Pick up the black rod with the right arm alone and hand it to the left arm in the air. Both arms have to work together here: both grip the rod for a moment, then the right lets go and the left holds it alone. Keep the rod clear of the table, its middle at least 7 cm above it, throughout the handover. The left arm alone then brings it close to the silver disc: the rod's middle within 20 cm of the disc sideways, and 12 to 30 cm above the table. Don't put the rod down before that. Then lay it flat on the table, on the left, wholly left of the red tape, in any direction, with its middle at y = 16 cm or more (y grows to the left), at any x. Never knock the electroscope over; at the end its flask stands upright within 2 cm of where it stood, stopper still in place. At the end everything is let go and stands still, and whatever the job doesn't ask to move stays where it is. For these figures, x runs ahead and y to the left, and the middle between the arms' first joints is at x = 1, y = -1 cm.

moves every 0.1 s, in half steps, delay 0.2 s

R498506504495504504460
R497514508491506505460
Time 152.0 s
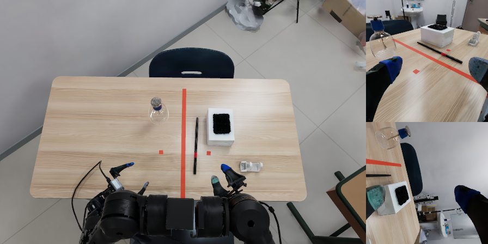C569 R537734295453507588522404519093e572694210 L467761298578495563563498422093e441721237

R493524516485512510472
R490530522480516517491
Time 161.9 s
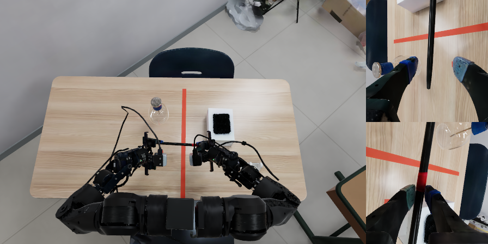C569 R521763326447568551489434575012e585713263 L487755320559568544497556418051e425711255

hold
R497496500
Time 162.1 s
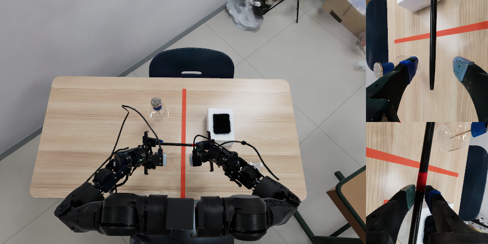C569 R521763326447568551488434574012e585713264 L487754320558568545496557418051e424710256

R497496500
hold
hold
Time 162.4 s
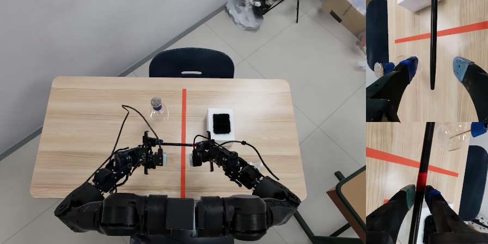C569 R521763326447567551488434574012e585713264 L487754321558568545496557418051e424710256

hold
hold
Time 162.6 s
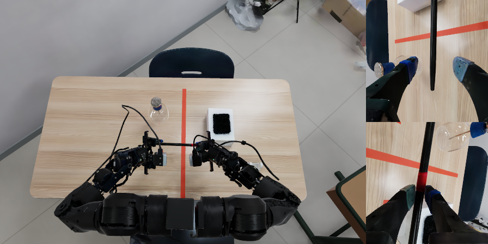C569 R521763326446567551488434574012e585713264 L487754321558568545496557418051e424710256

L509510508
L517520514
L523524517
L523522517e512512526
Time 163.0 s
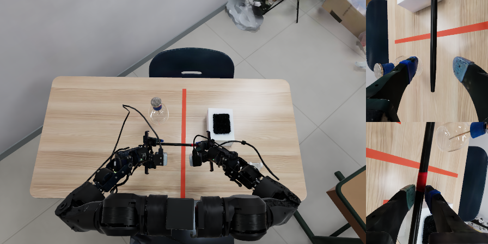C569 R521763326446567551488434574012e585713264 L487755321558568545496557418051e425711257

L519518516e508504528
L513512515
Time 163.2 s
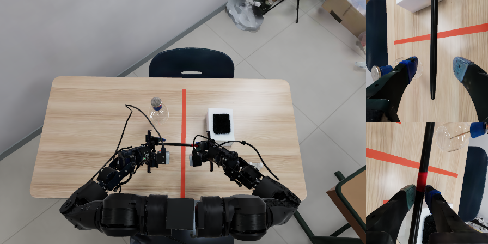C569 R521763326446567551488434574012e585713264 L490759323558568545496557418051e427713259

L512508514
L509508508
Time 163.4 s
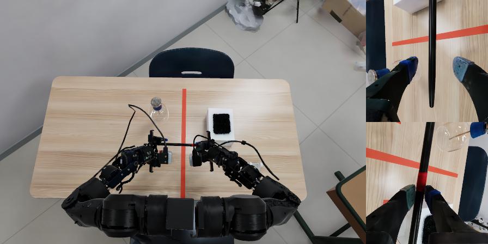C569 R521763326446567551488434574012e585713264 L491760324558568544496557418051e428713261

L508508506
L509510508e502498517
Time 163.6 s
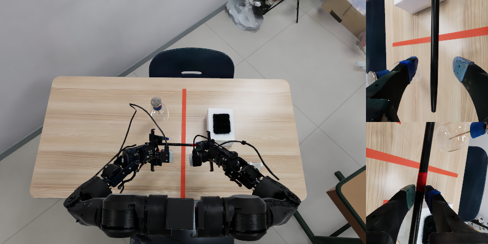C569 R521763326446567551488434574012e585713264 L492760325558568544496557418051e428714262

L512510508e503498519
L507508508
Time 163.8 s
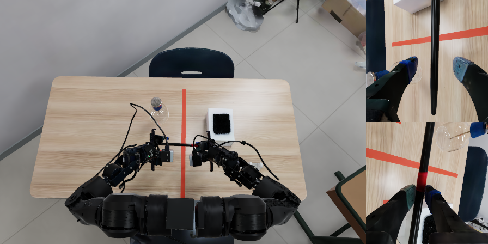C569 R521763326446567551488434574012e585713264 L493762326559567545497557418051e429714263

L501502507502500499460
L503502503502500499460
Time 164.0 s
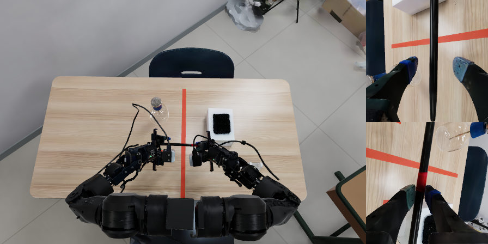C569 R521763326446567551488434574012e585713264 L493762326558568545496557418051e429714265

L500502500500500500464
L502502499500500500484
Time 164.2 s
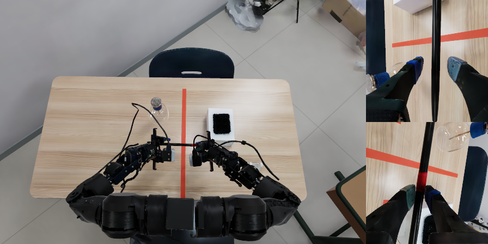C569 R521763326446567551488434574012e585713264 L493762327558568545497558418016e429714265

L502502499500500500489
L503502500500500500489
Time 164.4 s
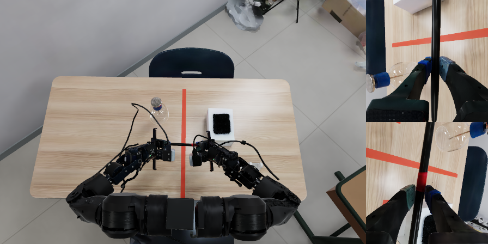C569 R521763326446567551488434574012e585713264 L493763327558568545497557418011e429714265

L501500502500500500489
hold
hold
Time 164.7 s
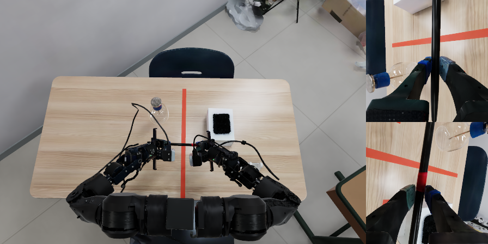C569 R521763326447567551488434574012e585713264 L493763327558568545497557418011e429714265

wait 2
R500500500500500500539
R500500500500500500539
R500500500500500500529
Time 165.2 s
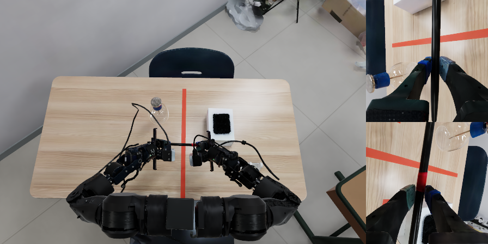C569 R521763326447567551487434574021e585713264 L494763327558568545497558418011e429714265

R500500500500500500509
R508492493
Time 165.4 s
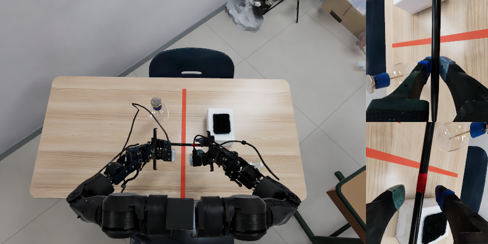C569 R521763326446567551487434574045e585713264 L494763327558567545497558418011e429715265

R515482487
R532468475 L486494512497494500490e491486511
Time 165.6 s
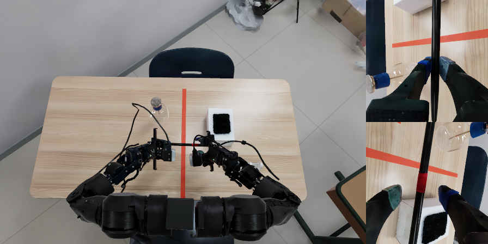C569 R521762326446567551487434574049e585713263 L494763327558567545497558418011e429715265

R541458468e546442479 L472488526494488500490e488482513
R527472479e531458490 L474490525498490501490
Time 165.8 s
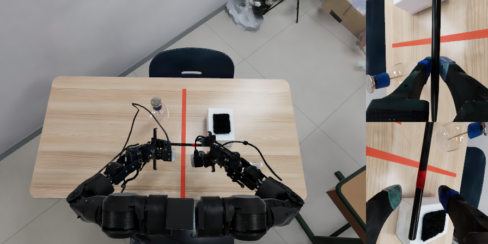C569 R523760324446567551487434574049e587710262 L494762327559567545497557418011e429714265

R525482486 L466484531498486501490
R534480484 L456478541494480500490
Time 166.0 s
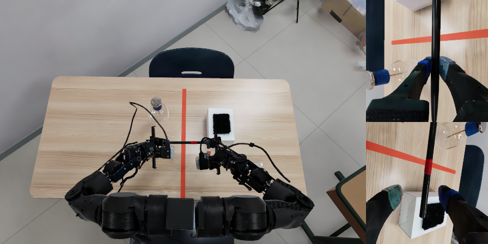C569 R527756321446568551487434574049e591705260 L492762329557568546501555417011e428713266

R544480483 L446472554496476501490
R529486488 L449474551497478500490
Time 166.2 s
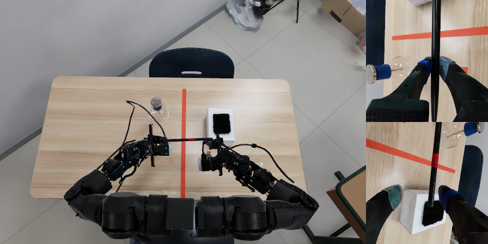C569 R529754320446567550487434574049e594701259 L489760331555569547505553416011e428712267

R519492492 L458476544496480498490e490480519
R515494495 L463480537497484500490e490478519
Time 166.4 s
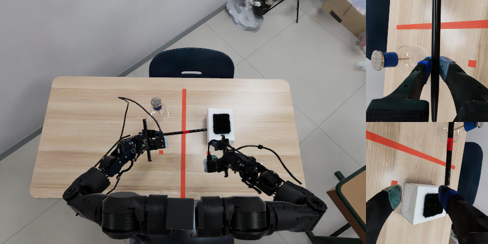C569 R534752318446568551486434574049e596697258 L484758336551570550512552415011e427711268

R513494497 L468482530498488501490
R509496498 L474486525498490501490
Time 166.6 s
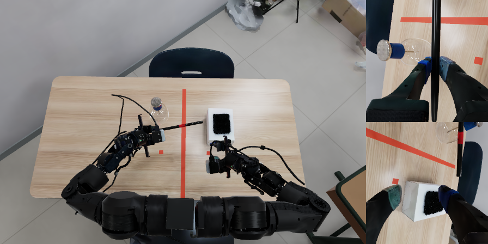C569 R535752317446568550486434574049e597694257 L480756340548571552518550415011e427710270

R506498498 L486490515498494501490
L488488513500494500490
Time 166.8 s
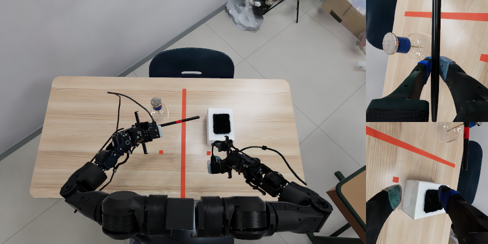C569 R536751317446568550486434574049e597693257 L477755343546572553521549415011e426709271

L488490513499494498490e492484509
L486490515499494498490e492482512
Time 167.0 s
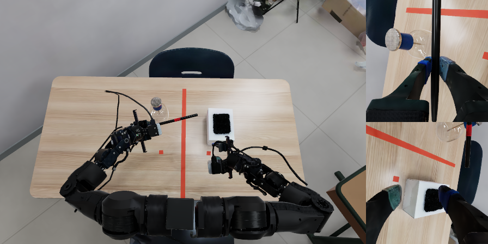C569 R537751317446568550486434574049e598692256 L476754344544572553523548416011e426708272

L483490514
L485490513501494502490
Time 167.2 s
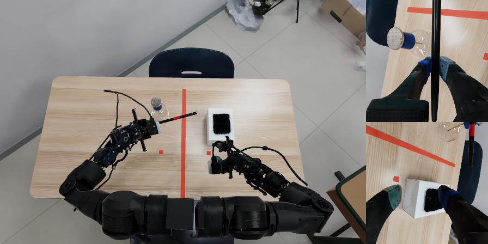C569 R537751317446568550486434574049e598692256 L476754345544572553524547415011e426707272

L486494512498494501490
L491494508
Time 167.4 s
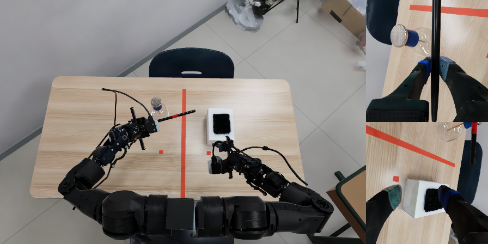C569 R537751317447568551487434574049e598692256 L474753346543572554525548416011e425706273

L495494507
L500496503e495490504
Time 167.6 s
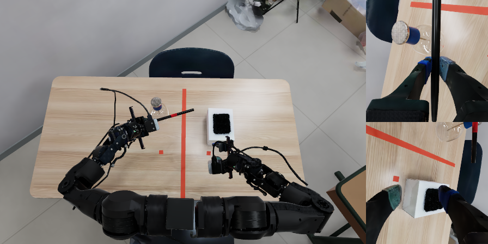C569 R537751317447568551487434574049e598692256 L473753347542573554526547416011e425706273

L498496501e495490504
L496498501
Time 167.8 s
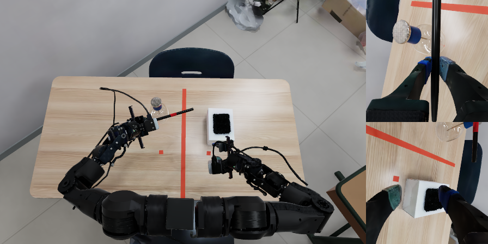C569 R537751317447568551487434574049e598692256 L473753347542573554527547416011e425706274

L497496503
hold
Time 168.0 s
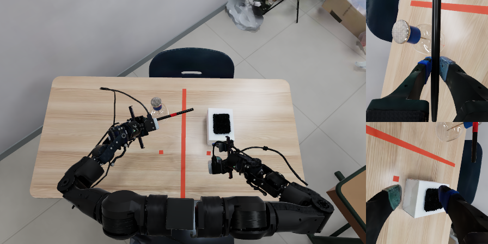C569 R537751317447568551487434574049e598692256 L473753347541573554527547416011e425705274

hold
hold
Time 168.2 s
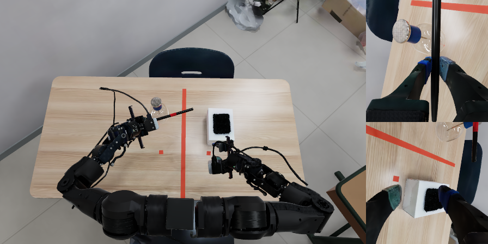C569 R537751317447568551487434574049e598692256 L473753347541573554527547416011e425705274

hold
hold
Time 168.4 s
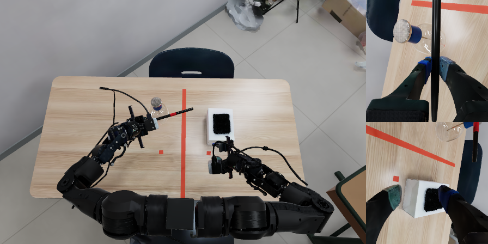C569 R537751317447568551487434574049e598692256 L473753347541573554527547416011e425705274

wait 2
L491514489496496498490
L482526479492494494490
L470544462485492492490
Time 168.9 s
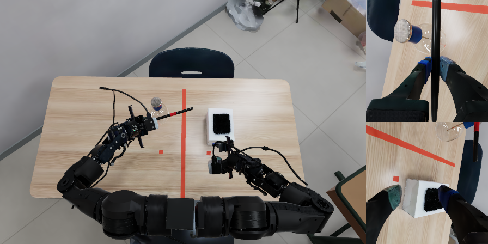C569 R537751317447568551487434574049e598692256 L472753347541573554528547416011e425705274

L459552456481488493490
L459552456482488494490
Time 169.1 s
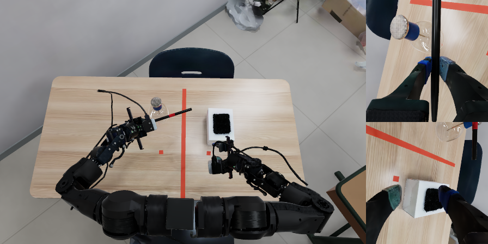C569 R537751317447568551487434574049e598692256 L470756344543573553532542415011e424704272

L462550456484490493490
L462554453479490491490
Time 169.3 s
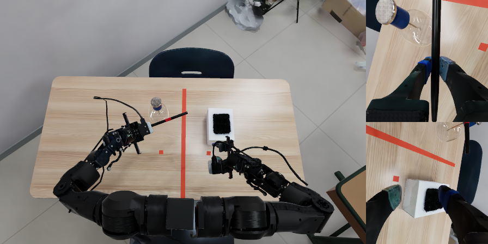C569 R537751317447568551487434574049e598692256 L467760341542575550535538414011e423704270

L458556451479488491490
L474538467486494496490
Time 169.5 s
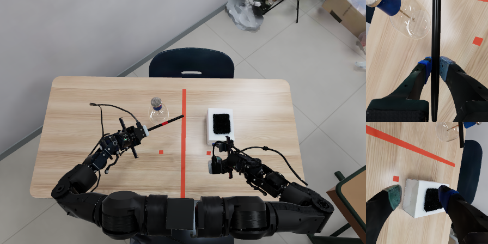C569 R537751317447568551487434574049e598692256 L464764337543576548539532414011e422704268

L476538466486494496490
L472544461485492492490
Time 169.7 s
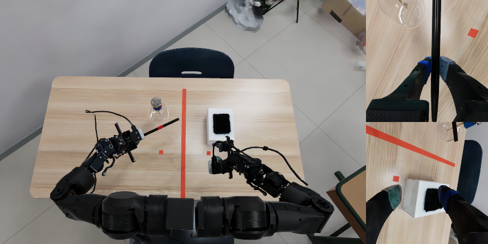C569 R537751317447568551487434574049e598692256 L460769334543578545544526414011e422704266

L460556450479488491490
L474538464485492495490e497494500
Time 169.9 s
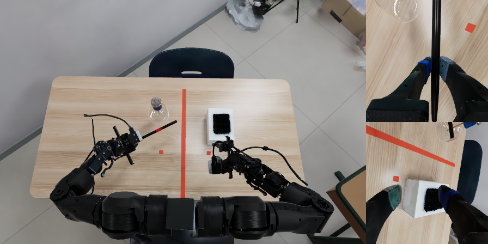C569 R537751317447568551487434574049e598692256 L458771331545578543546522414011e421704265

L478536469488494495490e500498503
L474540470488494492490
